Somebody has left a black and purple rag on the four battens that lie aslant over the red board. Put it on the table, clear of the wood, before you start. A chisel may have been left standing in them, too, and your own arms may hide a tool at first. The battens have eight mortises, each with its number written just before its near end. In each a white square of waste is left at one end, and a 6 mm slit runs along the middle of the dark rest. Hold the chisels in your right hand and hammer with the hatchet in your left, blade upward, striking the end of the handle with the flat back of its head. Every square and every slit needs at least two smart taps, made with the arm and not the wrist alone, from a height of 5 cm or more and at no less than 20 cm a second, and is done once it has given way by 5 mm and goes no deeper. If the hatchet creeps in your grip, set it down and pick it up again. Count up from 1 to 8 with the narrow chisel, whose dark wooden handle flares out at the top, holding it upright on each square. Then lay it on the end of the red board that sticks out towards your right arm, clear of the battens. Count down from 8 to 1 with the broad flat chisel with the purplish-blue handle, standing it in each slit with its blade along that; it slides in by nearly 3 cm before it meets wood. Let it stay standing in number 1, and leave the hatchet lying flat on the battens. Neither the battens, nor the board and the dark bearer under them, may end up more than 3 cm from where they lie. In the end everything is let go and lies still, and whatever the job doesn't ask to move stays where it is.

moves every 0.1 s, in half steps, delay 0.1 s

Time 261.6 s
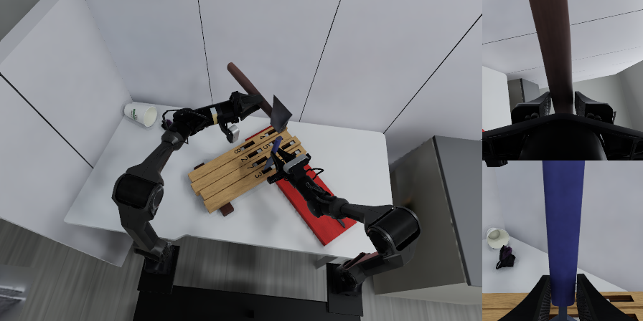C563 R532715369445508583583499555020 L519674386594498534504402481035

R494536513491500495490 L504498498501500501490
R492532515493500496490
R492528515494500497490 L501498501503496503490
R494520513
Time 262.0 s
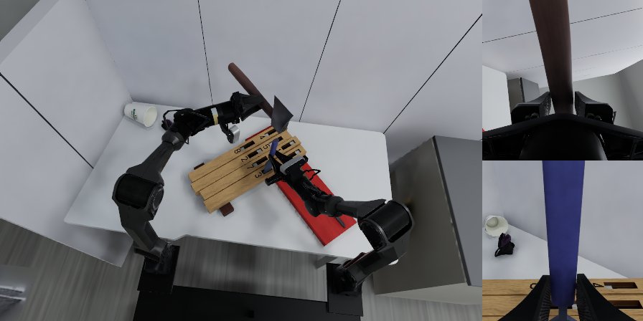C563 R531722370445514583583499555020 L520674385594498533504402481035

R496512510497500497490
R498506509 L499556510486498506490
R499502507 L502612515471498511490
R497502506 L504676520457498518490
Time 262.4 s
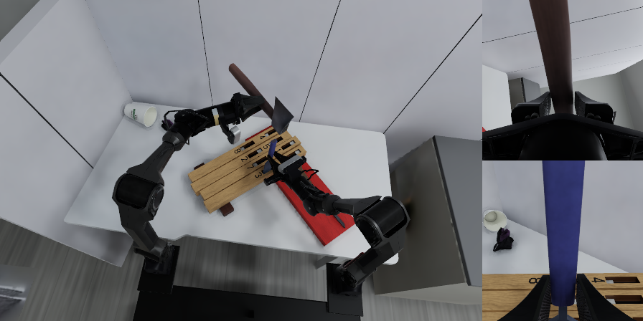C563 R531725371446516582583499555020 L520676385594499533505402483035

R497500506 L505718524446498521490
R497502506 L501598511476498511490
R497504506 L496460496510498498490
R496498504 L492366482544500494490
